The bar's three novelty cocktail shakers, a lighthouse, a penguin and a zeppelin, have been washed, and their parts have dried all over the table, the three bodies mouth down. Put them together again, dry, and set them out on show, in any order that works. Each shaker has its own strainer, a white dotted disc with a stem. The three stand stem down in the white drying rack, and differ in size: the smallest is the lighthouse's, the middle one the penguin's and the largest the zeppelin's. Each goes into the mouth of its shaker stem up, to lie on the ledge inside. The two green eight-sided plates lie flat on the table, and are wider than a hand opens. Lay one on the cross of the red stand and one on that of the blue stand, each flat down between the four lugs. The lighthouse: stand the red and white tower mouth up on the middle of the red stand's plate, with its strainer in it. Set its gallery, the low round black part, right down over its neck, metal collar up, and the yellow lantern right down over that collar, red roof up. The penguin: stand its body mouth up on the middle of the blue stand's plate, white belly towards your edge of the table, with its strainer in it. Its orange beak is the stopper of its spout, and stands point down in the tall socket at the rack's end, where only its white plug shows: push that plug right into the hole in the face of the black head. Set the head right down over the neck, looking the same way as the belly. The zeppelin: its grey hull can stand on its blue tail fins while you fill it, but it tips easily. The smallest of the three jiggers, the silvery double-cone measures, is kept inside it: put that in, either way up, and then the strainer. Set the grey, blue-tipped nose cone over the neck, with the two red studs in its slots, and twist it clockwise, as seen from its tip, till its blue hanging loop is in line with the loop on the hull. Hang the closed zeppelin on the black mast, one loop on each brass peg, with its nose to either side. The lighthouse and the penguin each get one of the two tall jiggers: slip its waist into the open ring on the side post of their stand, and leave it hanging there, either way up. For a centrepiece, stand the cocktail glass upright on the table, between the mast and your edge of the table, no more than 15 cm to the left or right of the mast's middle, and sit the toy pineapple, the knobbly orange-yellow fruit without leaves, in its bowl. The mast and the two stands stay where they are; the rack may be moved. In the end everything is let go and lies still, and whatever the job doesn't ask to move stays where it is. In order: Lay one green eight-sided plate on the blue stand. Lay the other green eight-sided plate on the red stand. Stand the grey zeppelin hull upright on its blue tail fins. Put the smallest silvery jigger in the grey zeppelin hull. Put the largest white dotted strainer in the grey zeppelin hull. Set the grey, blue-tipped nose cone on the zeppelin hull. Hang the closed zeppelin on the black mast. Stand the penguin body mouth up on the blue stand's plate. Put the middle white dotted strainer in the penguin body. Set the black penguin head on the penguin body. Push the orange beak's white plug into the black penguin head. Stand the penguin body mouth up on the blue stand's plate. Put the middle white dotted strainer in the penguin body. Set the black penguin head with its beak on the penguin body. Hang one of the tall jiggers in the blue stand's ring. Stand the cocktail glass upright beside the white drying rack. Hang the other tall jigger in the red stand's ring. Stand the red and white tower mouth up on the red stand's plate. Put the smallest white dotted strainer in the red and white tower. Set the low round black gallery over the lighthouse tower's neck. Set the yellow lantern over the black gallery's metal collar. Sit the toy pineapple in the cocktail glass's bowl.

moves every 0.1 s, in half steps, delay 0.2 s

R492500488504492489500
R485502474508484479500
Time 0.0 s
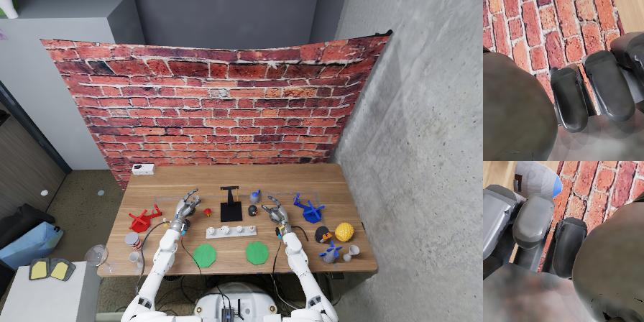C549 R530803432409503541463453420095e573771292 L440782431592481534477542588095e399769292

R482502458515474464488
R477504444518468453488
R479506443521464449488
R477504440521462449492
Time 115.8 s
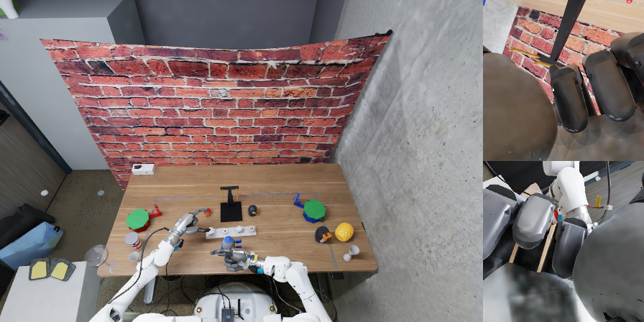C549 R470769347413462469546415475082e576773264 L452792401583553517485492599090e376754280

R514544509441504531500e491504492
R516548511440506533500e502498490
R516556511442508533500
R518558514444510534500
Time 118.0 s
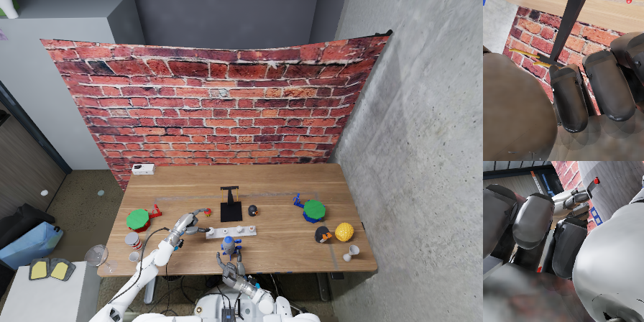C549 R481803363491429570599500513082e554780260 L452792401583553517485492599091e376754280

R497498524
R496500522
R496498520
R497498514
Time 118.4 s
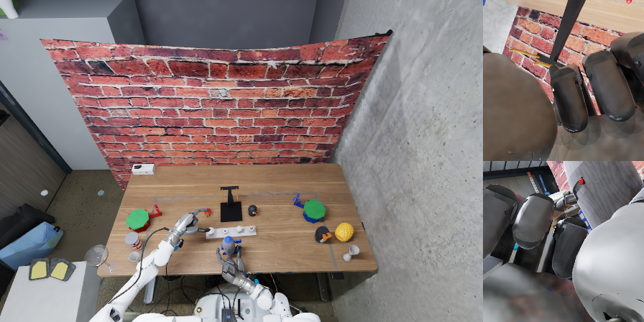C549 R480803369492429570599500512082e553780263 L452792401583553517485492599091e376754280

R498500508500500500460
R499502504500500500460
R500500500500500500460
R500502500500500498460
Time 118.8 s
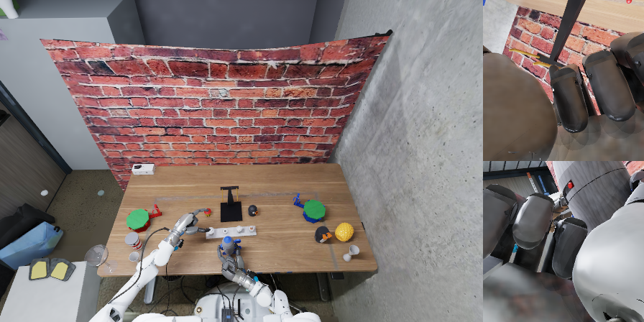C549 R480802371492429570599501512065e553780265 L452792401583553517485492599091e376754280

R500502500500500498460
R500494500
R500488498
R502476498
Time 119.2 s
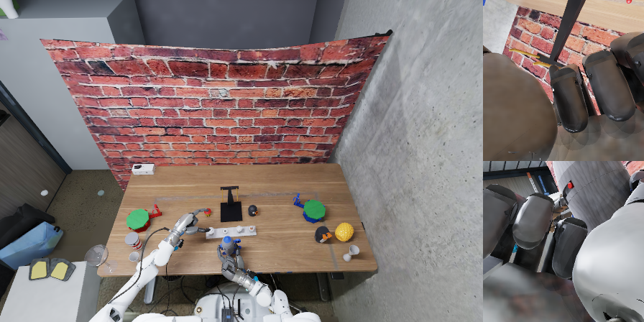C549 R480802371491429570599500512065e553780264 L452792401583553517485492599091e376754280

R502464500
R504472501
R504486501
R504496501
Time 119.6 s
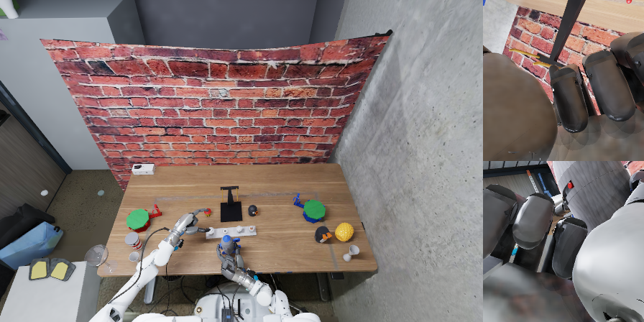C549 R480798371491429570599499512065e553780262 L452792401583553517485492599091e376754280

R504494503
R504494503
R504494503
R502494500
R502496500
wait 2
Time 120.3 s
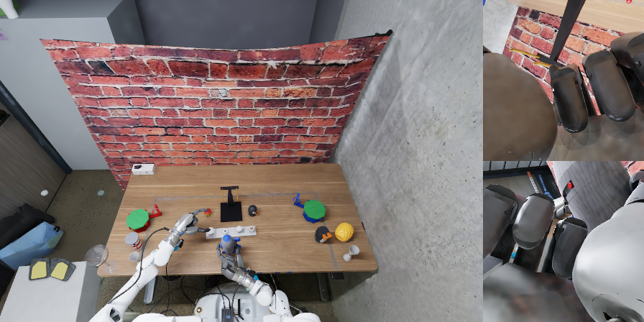C549 R480798371491429570599499512065e554780261 L452792401583553517485492599091e376754280

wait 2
R511480504503492495490 L510494500501504506500
R522462511506486489490 L520486500504508511500
R537430530511478478490 L529476498506512520500
R541412541513470466490 L531474496505512526500
R535420568506478452490 L534468495507514528500
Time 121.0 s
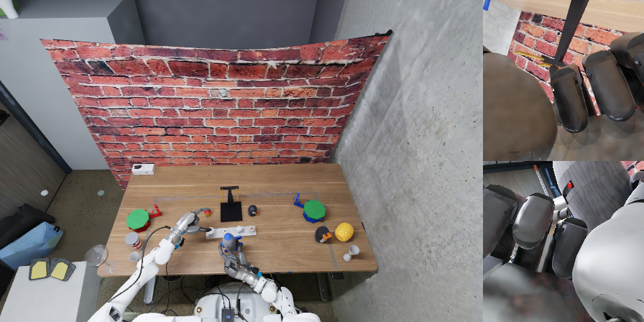C549 R484792373479429567597492522065e562778264 L455790401579559514490489599091e375752281

R523440588497490444490 L534466493509514528500
R513458597490506449490 L532466492510512531500
R510472602485518452490 L533466490508512530500
R512484592482528458490 L529468490508510522500
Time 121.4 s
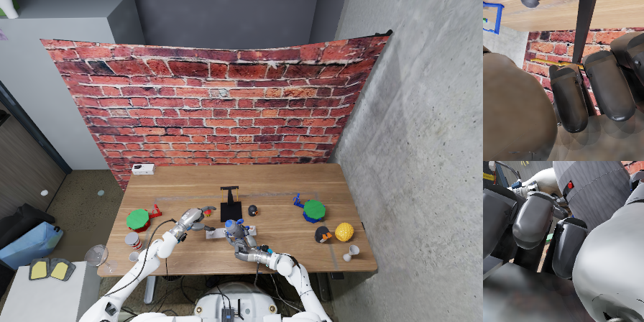C549 R490782389451445567586459530065e575774273 L461785400566574511502483599091e372747284

R514486582485534464490 L520474492507506516500
R506496558498530461490 L509490494502502509500
R504504542510522451490e508488551 L505496497
R487518526515508446490e524476562
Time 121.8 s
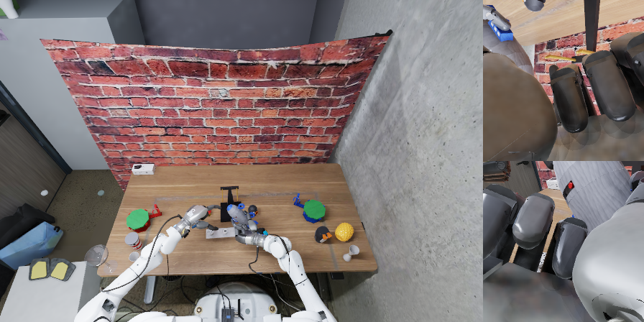C549 R494783406454468583575436517065e575773281 L465780399558581512508480598091e371744286

R472526515518494442490
R457538510516484444490
R451548510514480444490
R449540520513478446490e494466589
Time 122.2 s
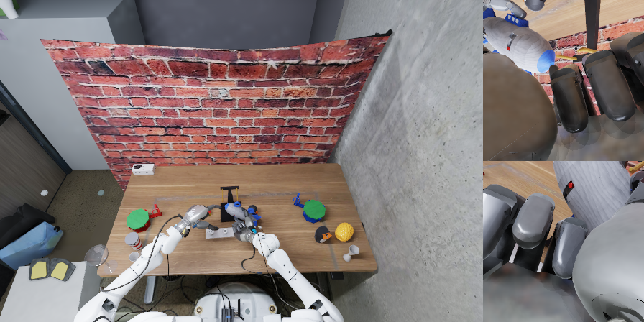C549 R491789410443479580544411508065e576769293 L465780399557581512508480598091e371744286

R449524528513476447490e490460598
R467506540513482456490
R479498543511488467490
R489496534508496483490
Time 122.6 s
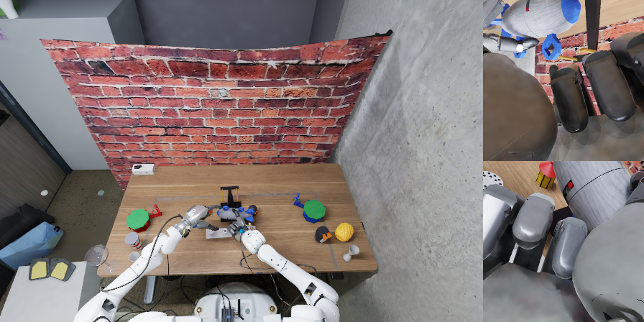C549 R482796414428497569508400505065e574764307 L465780399557581512508480598091e371744286

R496494530506500493490
R500494518e503480523
R500496508e509482518
R503496505
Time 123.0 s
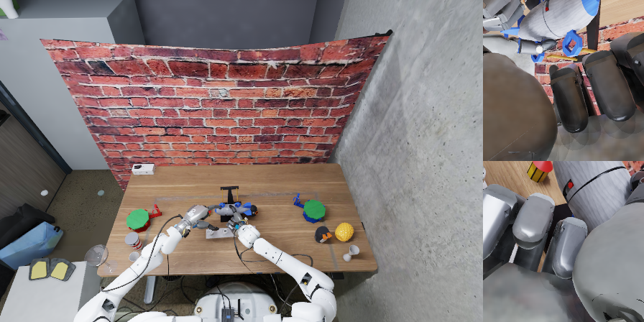C549 R480797419426501567501400503065e572761314 L465780399557581512508480598091e371744286

R501494504
R501494504
R501494504
R502496502
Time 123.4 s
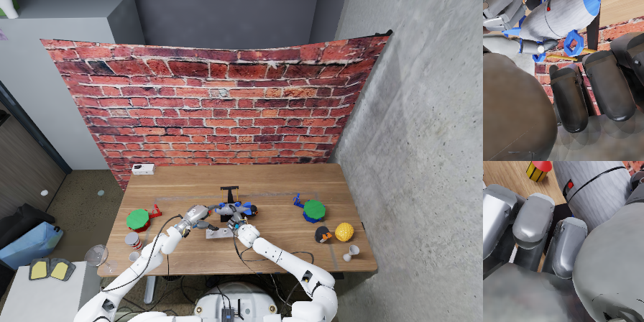C549 R480796419426501567501400502065e573759316 L465780399557581512508480598091e371744286

hold
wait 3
R500498508498496502490
R499496516497492504490
R503496523
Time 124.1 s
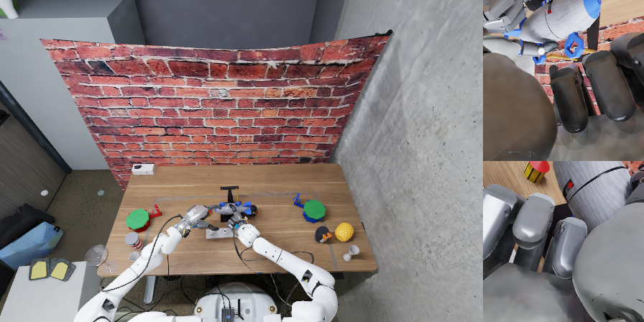C549 R480796419425501566501400503065e573758316 L465780399557581512508480598091e371744286

R505496524e505476524
R500500518e505474526
R500500520
R502502521
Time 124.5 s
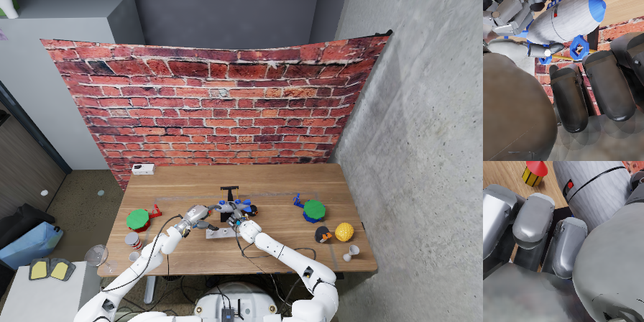C549 R480796423424500565502400503065e574756319 L465780399557581512508480598091e371744286

R499504516
R496504511e500482518
R498504512e502478521
R501502516
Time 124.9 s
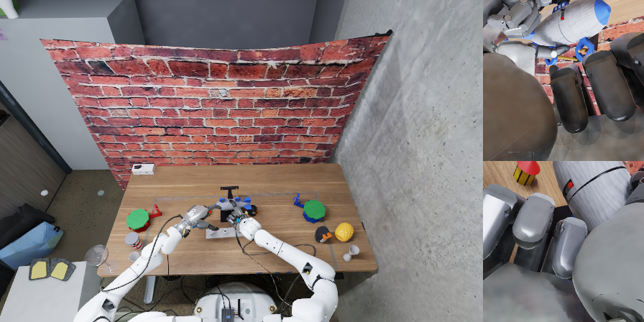C549 R480796426424500565502400503065e573753322 L465780399557581512508480598091e371744286

R503502517
R500502508
Re501492506
hold
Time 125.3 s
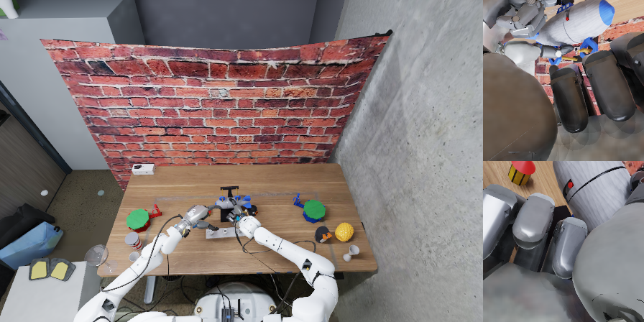C549 R480796429424500565502400502065e573751325 L465780399557581512508480598091e371744286

hold
hold
hold
hold
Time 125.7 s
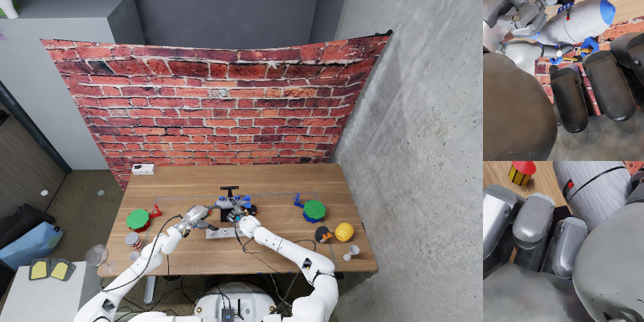C549 R480796429424500565502400503065e573750325 L465780399557581512508480598091e371744286

R499504504501498504490
R498508508503496507490
R503512507
R505510503
R502506500e502488509
R500506500e504486511
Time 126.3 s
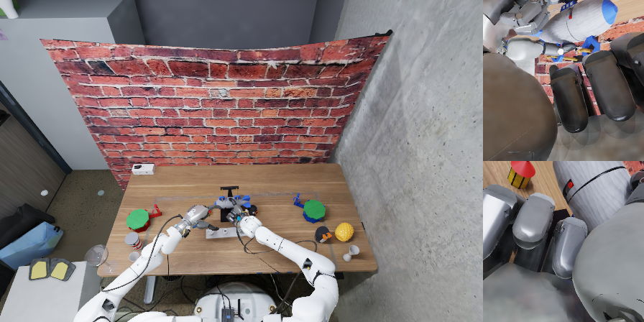C549 R480797430423497564505400501065e574750325 L465780399557581512508480598091e371744286

R502504502500500498527
R502502500498500500527
R502502500498502500520
R502504500
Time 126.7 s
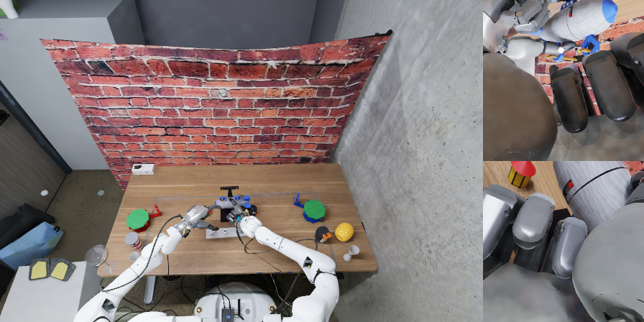C549 R479798430423497563505400502083e574748326 L465780399557581512508480598091e371744286

R500504498
R500504498
R500504498
R500504498
hold
R498502487
R499502475
R499504457
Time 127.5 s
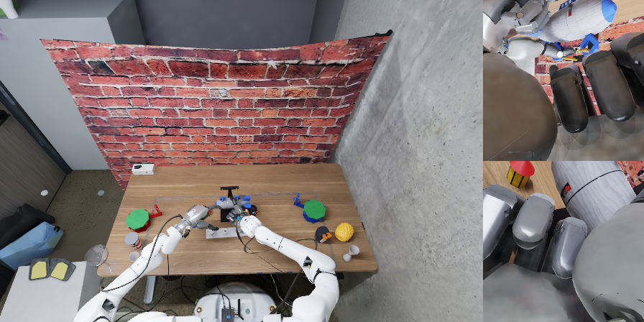C549 R480798430423497564505400502085e575749326 L465780399557581512508480598091e371744286

R499504447
R497498442498504508500
R495492446497508514500e519506479
R506478462491528533500e508520473
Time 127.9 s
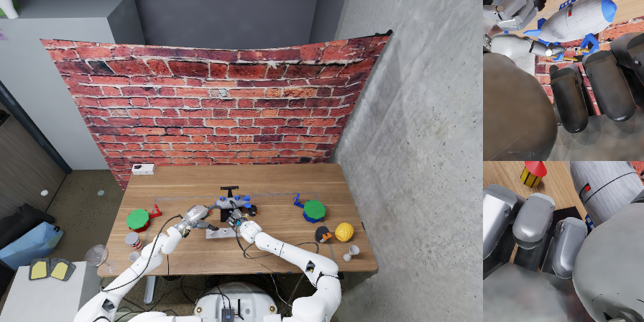C549 R479797421424496565507400502085e577751322 L465780399557581512508480598091e371744286

R513464478488544551500
R525460487484548558500
R535462489479546561500
R562458496481546562500
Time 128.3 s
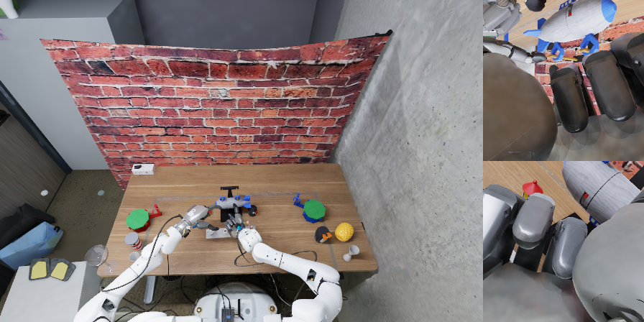C549 R482791416448482583537407504085e577757315 L465780399557581512508480598091e371744286

R578452498485546562500
R599454494493538554500
R608456491501530545500
R617462487509524528500
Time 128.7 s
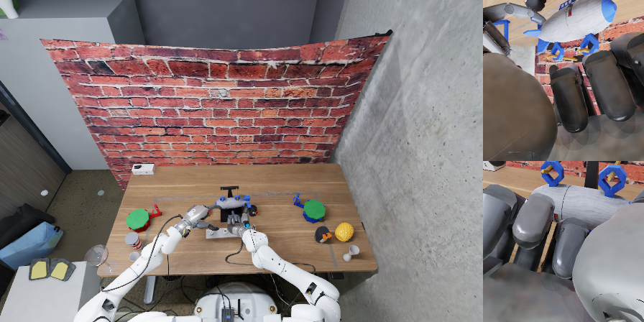C549 R496781416484476596573431495085e578765302 L465780399557581512508480598091e371744286

R616464481515518517500
R570482486509510508500
R528500491e500506471
R501502496e492508488
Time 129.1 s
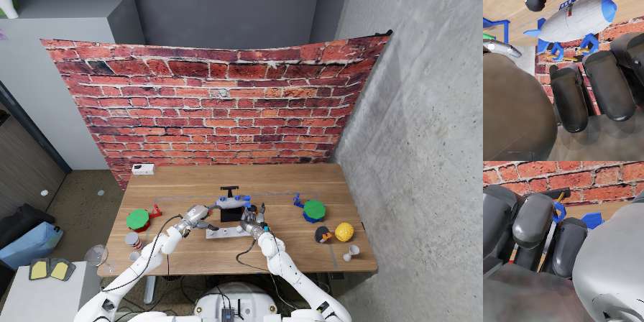C549 R516775413500468595580443481085e583767288 L465780399557581512508480598091e371744286

hold
hold
hold
R543482490511502494500
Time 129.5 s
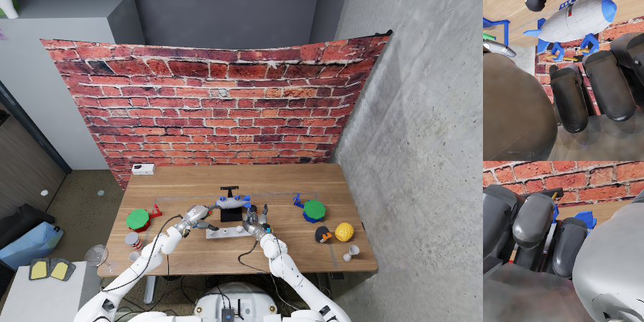C549 R516775413500469595580444481085e585767282 L465780399557581512508480598091e371744286

R586468479522504490500
R611472467525504477500
R610482461526502464500e564446415
R606486460527496448496e569426424
R604496458525494438500
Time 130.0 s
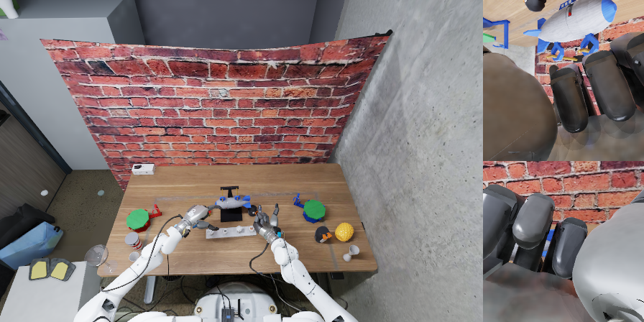C549 R535767408496451587571437468085e595758272 L465780399557581512508480598091e371744286

R595506462521492429500
R582512468518490424500
R571520474514488423500
R566528477511488425500
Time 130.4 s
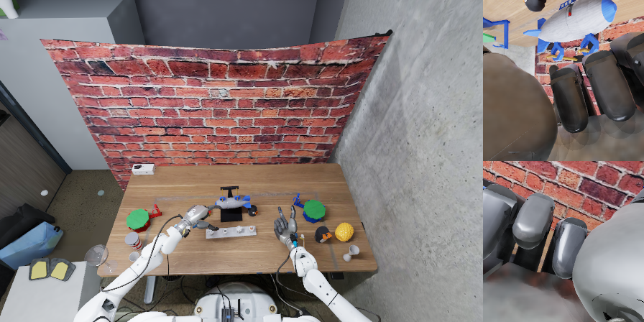C549 R553764402465445576537418457084e607741262 L465780399557581512508480598091e371744286

R562534478511486425500e512458472
R564540478509486424500e503478466
R573546480507490426500
R571546484505488425500
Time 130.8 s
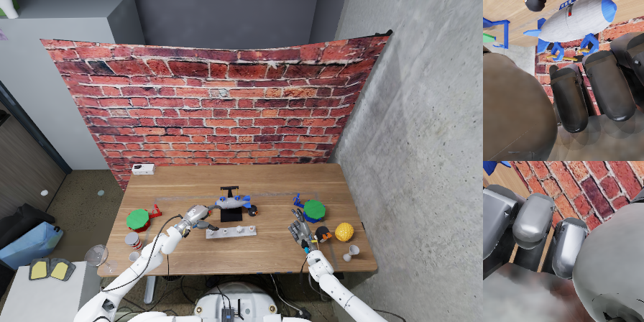C549 R564768398431467565494414450084e612728259 L465780399557581512508480598091e371744286

R567550483501484425500e502482480
R569552481501484425500e499492477
R577550485501486427500
R574550487499484426500
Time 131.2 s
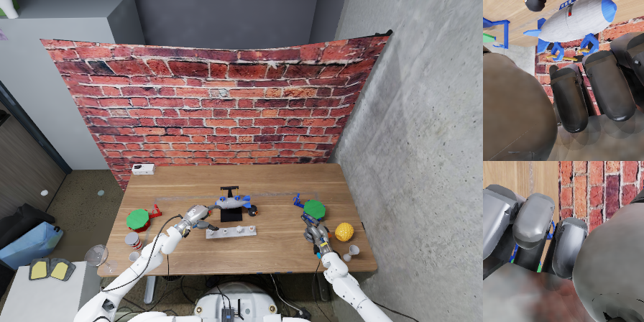C549 R576777394417508555456430443084e613723256 L465780399557581512508480598091e371744286

R570552488495482425500
R570554488492480427500e500494498
R569554490490480427500e500500500
R575548495492482429500
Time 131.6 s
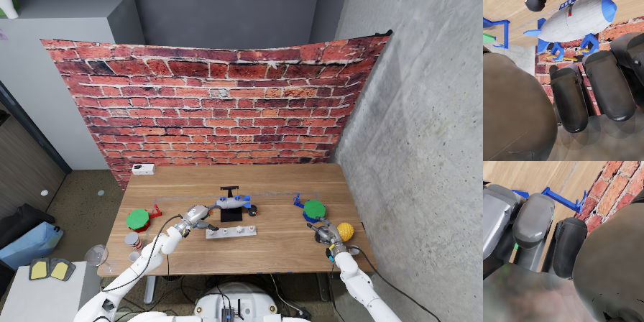C549 R589788391426553541435459436084e613719256 L465780399557581512508480598091e371744286

R570542498490478429500
R567550493486476428500
R556540495489482445500e501500516
R541528498492488460500e498512508
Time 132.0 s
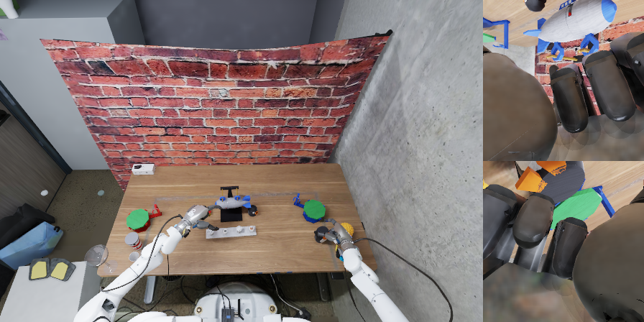C549 R604798390459587527433491426084e614718259 L465780399557581512508480598091e371744286

R524512503498494481500
R505500503
hold
hold
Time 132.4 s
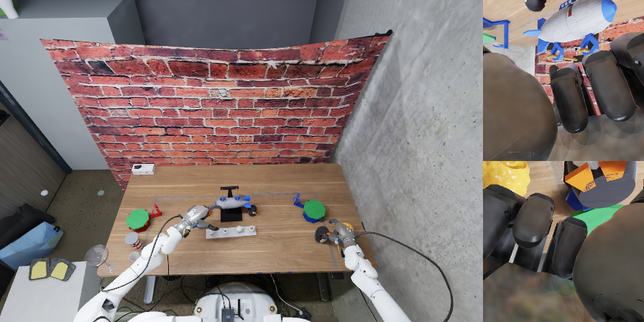C549 R609801390473594522436500423084e614718261 L465780399557581512508480598091e371744286

hold
R496518501
R491534502500502498500
R492528500
R494522501e496526499
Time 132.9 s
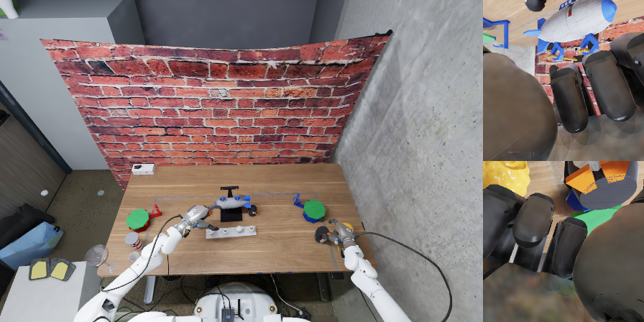C549 R608804390474594523436501423084e614719261 L465780399557581512508480598091e371744286

R497520505e496532497
R492514509
R494506509
R499504504500500500460e497516495
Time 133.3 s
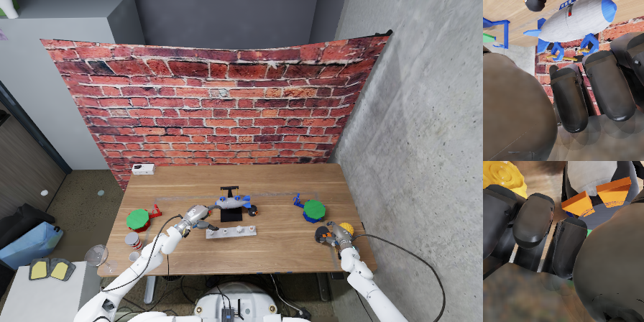C549 R607808391474594522436500423084e613722262 L465780399557581512508480598091e371744286

R502502500500500500460e498516491
R502500500500502500460
R500500500500502500460
R500500500500500500460
